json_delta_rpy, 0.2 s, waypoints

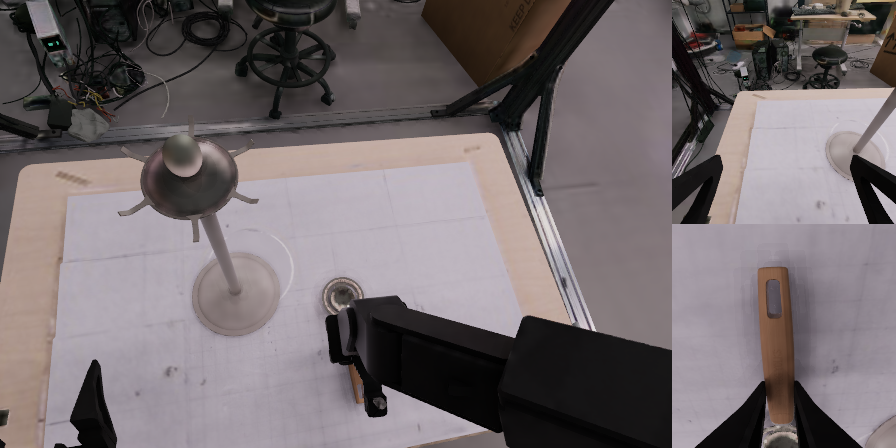R 472 -106 34, -3 1 -100, -1 100 1, 21. L 444 248 247, 93 4 -36, 4 -100 -2, 99. Camera 381 19 711, 41 -16 -90, -13 -98 12

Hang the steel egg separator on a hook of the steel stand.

{"right": {"position": {"x": 11.6, "y": -1.4, "z": 39.3}, "rotation": {"roll": 7.6, "pitch": 3.6, "yaw": -7.7}, "grip": 0.00}}
